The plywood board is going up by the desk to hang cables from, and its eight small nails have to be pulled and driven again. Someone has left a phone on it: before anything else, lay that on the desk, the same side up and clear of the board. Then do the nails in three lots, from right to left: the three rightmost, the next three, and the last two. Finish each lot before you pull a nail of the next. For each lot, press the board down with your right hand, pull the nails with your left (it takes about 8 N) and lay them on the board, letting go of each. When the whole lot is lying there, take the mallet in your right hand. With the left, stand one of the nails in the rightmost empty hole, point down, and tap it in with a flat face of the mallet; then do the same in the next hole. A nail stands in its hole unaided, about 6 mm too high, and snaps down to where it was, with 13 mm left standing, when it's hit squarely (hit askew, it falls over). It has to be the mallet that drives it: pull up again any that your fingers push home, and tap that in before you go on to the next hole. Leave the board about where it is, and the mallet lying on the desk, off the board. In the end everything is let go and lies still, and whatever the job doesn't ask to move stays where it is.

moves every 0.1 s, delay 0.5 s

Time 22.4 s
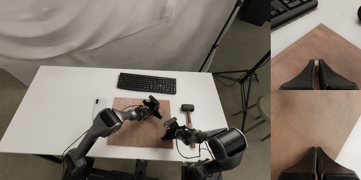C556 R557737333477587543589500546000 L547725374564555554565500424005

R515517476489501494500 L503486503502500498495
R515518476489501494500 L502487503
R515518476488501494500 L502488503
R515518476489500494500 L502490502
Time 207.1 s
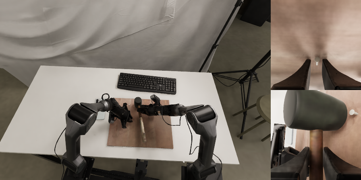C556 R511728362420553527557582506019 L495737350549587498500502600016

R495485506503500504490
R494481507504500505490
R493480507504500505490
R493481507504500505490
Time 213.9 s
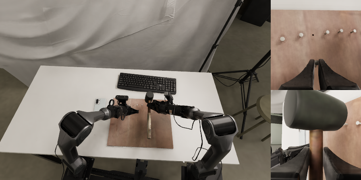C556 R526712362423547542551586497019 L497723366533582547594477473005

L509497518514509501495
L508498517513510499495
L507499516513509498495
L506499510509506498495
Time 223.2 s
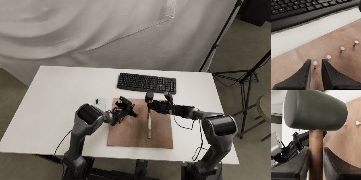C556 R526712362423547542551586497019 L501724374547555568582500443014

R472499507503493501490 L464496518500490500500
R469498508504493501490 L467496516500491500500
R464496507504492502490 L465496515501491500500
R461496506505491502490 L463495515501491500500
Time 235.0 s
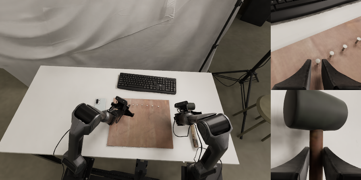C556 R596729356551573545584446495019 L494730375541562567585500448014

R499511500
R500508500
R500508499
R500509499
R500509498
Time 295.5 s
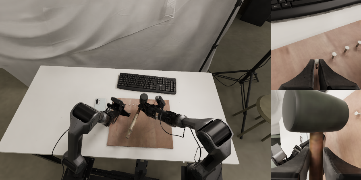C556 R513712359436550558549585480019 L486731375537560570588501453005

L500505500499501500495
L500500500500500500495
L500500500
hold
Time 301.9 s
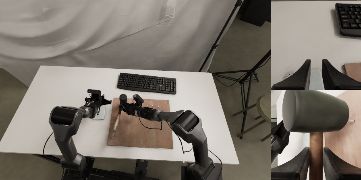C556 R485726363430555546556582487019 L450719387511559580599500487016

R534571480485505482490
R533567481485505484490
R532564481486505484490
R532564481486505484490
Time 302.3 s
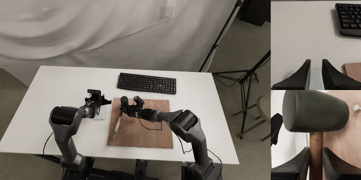C556 R485727363430556545557581488019 L450719387511559580599500487016

R532564481486505484490
R532564481485505484490
R532564481485505484490
R532564481485506484490
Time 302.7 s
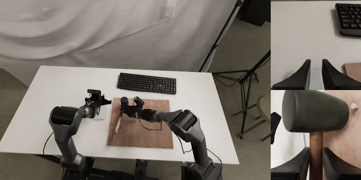C556 R485728363431556545558581488019 L450719387511559580599500487016

R532564482485506484490
R532564482485506484490
R532564482485506484490
R532564482485506484490
R533564482485506484490
R500500500500500500490
hold
R504510498498501497490
R504510498498501498490
R501499502499501501490
R497488505500501504490
R495482505501501506490
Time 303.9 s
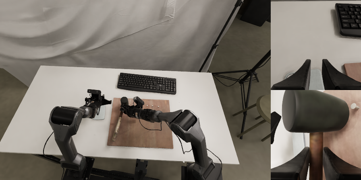C556 R485728362431556545558581488019 L450719387511559580599500487016

R493478505503500506490
R495483504503500505490
R497490503502500503490
R498496501
R499498501
R499498501
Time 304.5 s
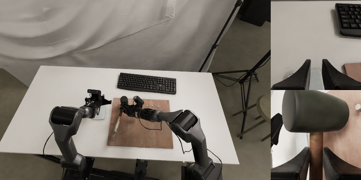C556 R484725363429554546555583488019 L450719387511559580599500487016

R499498501
R499498501
R499498501
hold
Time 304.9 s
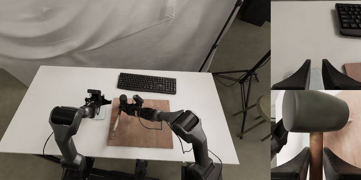C556 R483723364428552546554584490019 L450719387511559580599500487016

hold
hold
hold
hold
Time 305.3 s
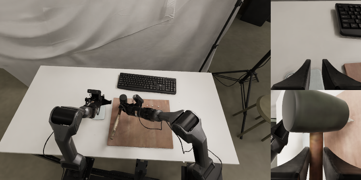C556 R483722364428551547553584490019 L450719387511559580599500487016

R513492500504499494490
R525483500508497488490
R537481500510498483490
R545485500511499481490
R544492500508500482490
R545496500507502483490
R547497500507503483490
R549496500507503483490
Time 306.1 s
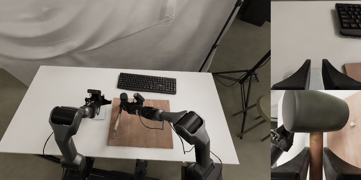C556 R487715364430552549559581497019 L450719387511559580599500487016

R551497501506504484490
R552498501506505484490
R551499500505505484490
R552500500505505484490
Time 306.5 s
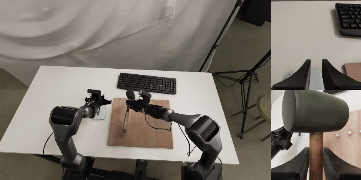C556 R501708364440558555572569506019 L450719387511559580599500487016

R553501500504505484490
R553502500504506483490
R554503500502506483490
R555505500501507483490
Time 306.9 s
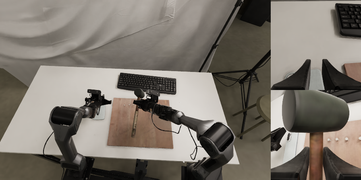C556 R514703364448560561580560508019 L450719387511559580599500487016

R555506499500507484490
R555509497499508484490
R554511497499508483490
R553511497499508483490
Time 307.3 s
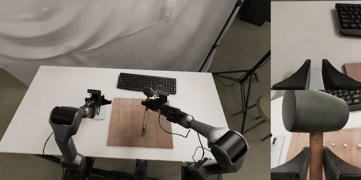C556 R528699364460562567588547509019 L450719387511559580599500487016

R554513497498508482490
R555514497497509481490
R552515497496508481490
R553518496495508480490
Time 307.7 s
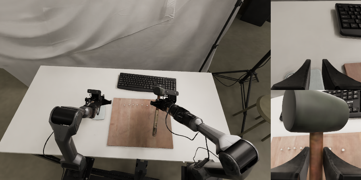C556 R544698363473565571594535503019 L450719387511559580599500487016

R553520496494508479490
R546519495494507481490
R547522495492507480490
R548527495490507478490
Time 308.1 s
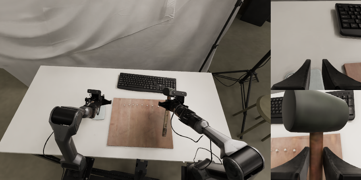C556 R558698362489568572598521496019 L450719387511559580599500487016

R541526494490506481490
R541529493488506479490
R542533493487505477490
R544537493484504475490
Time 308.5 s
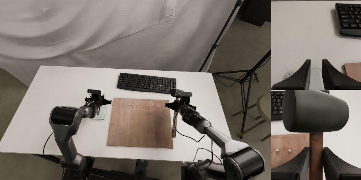C556 R570700362504571570599505490019 L450719387511559580599500487016

R544538494483504474490
R541537494483503474490
R536534494484502476490
R529525495488501480490
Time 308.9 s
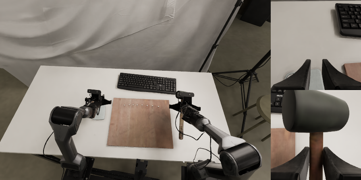C556 R580706361518576563598488487019 L450719387511559580599500487016

R526521495489501482490
R524519494490501483490
R523518494490501484490
R522516493491501485490
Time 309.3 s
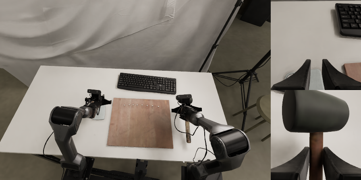C556 R588718360533580550594467491019 L450719387511559580599500487016

R520513493492501486490
R519508493494501488490
R518507493496501489490
R516507493497501490490
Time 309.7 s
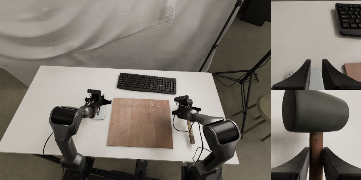C556 R591724360540581543590457496019 L450719387511559580599500487016

R516509493497502491490
R516511492497503491490
R516510491497503492490
R515507491497502492490
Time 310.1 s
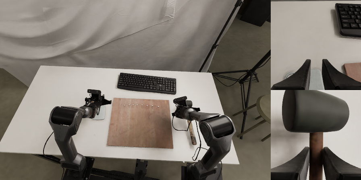C556 R592727360543581541588453500019 L450719387511559580599500487016

R514504491497502492490
R514504490497502492490
R515504490497502492490
R515504490496502492490
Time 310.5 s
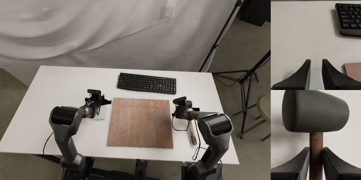C556 R592729361544580541588452499019 L450719387511559580599500487016

R514503491497502493490
R510501493498502495490
R506500496499501497490
R503499499
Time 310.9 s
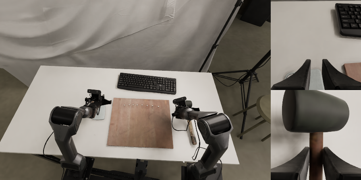C556 R593729361545579540587451500019 L450719387511559580599500487016

hold
hold
hold
R501504499500500499490
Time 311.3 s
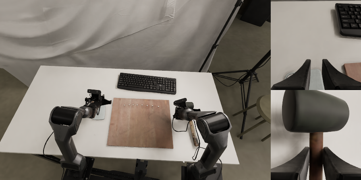C556 R595730359550578538585447500019 L450719387511559580599500487016

R501508498
R501507498
R501507498
R500507499
R499507500
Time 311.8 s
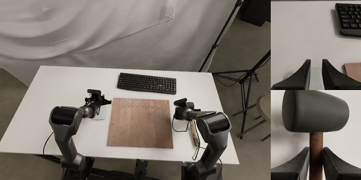C556 R596730359550578538584446500019 L450719387511559580599500487016

R498508500
R498509500
R498507500
R498505499
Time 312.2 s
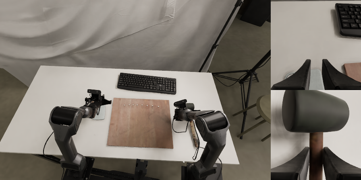C556 R596732358551577538583445499019 L450719387511559580599500487016

R498504499
R498504499
R497504499
R497504499
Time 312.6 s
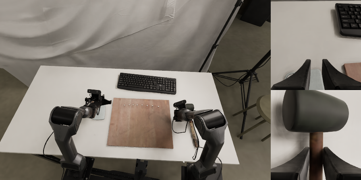C556 R597734358552577538583444501019 L450719387511559580599500487016

R498504499
R498504500
R497503499
R498503499500502502514
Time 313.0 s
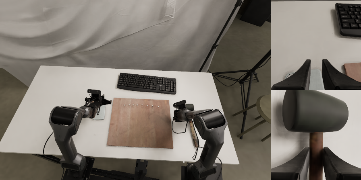C556 R597734358552577538583444501019 L450719387511559580599500487016

R498503500500502502514
R498503500499501501511
hold
hold
hold
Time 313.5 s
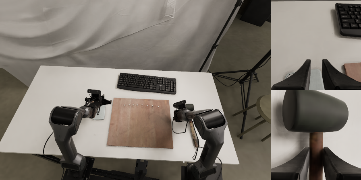C556 R597734358552576538583444500020 L450719387511559580599500487016

R495488496
R490478492
R486462488
R485450486
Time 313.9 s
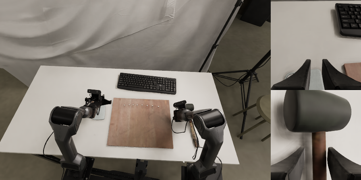C556 R596735358551577537584446498032 L450719387511559580599500487016

R491442490508501502500
R496439494514501506500
R501458497512502505500
R504480496506501501500
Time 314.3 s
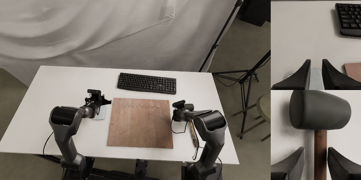C556 R593730356550578537584446500032 L450719387511559580599500487016

R505495495
R505499495
R504498496
R504498496
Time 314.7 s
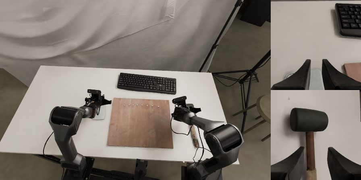C556 R589711356547575547587451493032 L450719387511559580599500487016

R503498498
R502498499
hold
hold
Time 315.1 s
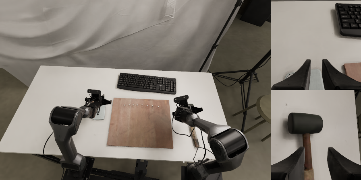C556 R589711355547575547587450493032 L450719387511559580599500487016

hold
hold
hold
hold
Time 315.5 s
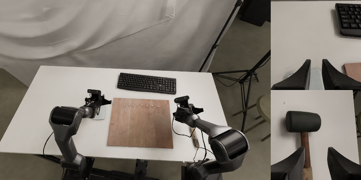C556 R590710354548575547586450492032 L450719387511559580599500487016

hold
hold
hold
hold
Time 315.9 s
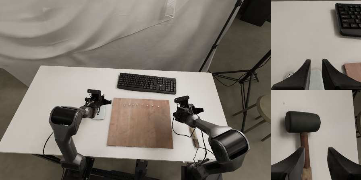C556 R590710354548574547586450492032 L450719387511559580599500487016

hold
hold
hold
hold
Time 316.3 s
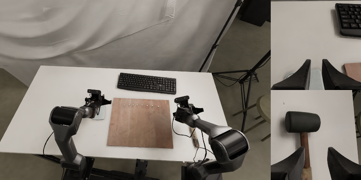C556 R590710354548574547586450492032 L450719387511559580599500487016

hold
hold
hold
hold
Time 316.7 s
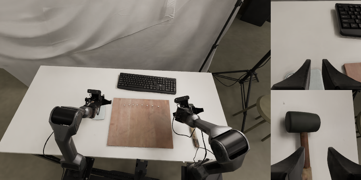C556 R590710354548574547586450492032 L450719387511559580599500487016

done
